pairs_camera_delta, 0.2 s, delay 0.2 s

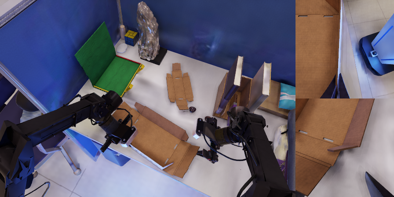R 191 170 735, -62 33 71, 26 -76 59, 87. L -72 177 731, 56 71 43, -57 71 -41, 2. Camera 747, 0 -51 -86

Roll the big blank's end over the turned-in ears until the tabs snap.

R: position x=-33 y=-24 z=+2 rotation rx=-4.3 ry=-2.6 rz=+2.7 grip=+1 | L: position x=-2 y=+2 z=+5 rotation rx=+0.4 ry=-1.2 rz=+0.6 grip=-2
